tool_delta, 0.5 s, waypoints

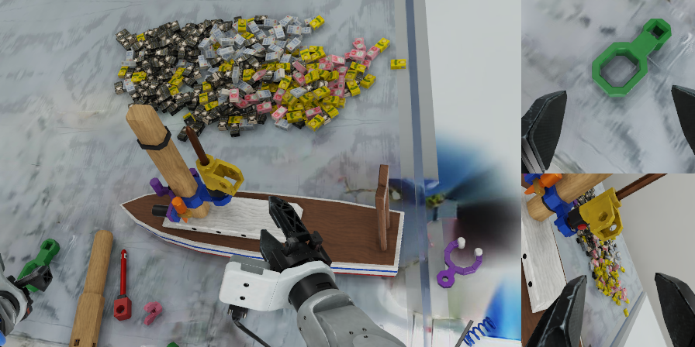R -106 540 310, -42 15 89, 40 -85 34, 47. L -526 688 324, -30 72 63, 90 0 43, 73. Camera 717, -17 81 56, 98 21 0

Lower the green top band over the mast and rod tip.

R500500500500500500501 L499502542500501501501
